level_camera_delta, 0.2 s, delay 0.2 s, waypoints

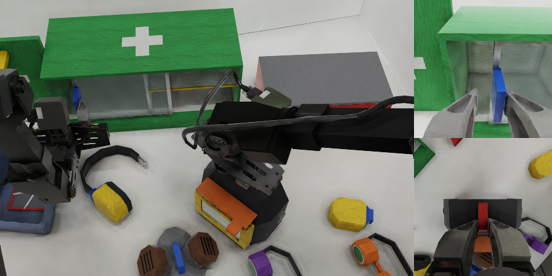R 62 678 374, 17 97 19, 76 0 -65, 14. L -261 700 540, -8 16 98, 100 2 8, 25. Camera 826, 0 83 55, 100 0 0

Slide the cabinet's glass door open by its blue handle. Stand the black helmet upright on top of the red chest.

R500500500500501499486 L476503493499498500501
